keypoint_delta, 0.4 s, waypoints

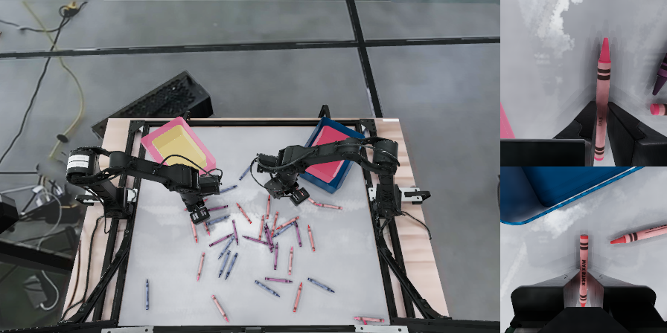R 130 1024 385, 0 100 0, 57 0 -82, 7. L -199 1024 321, 0 100 0, 46 0 -89, 7. Camera 1036, 0 91 42, 100 0 0

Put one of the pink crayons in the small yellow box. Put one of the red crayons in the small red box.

R500487500503500495495501506 L499486502498500506505500493
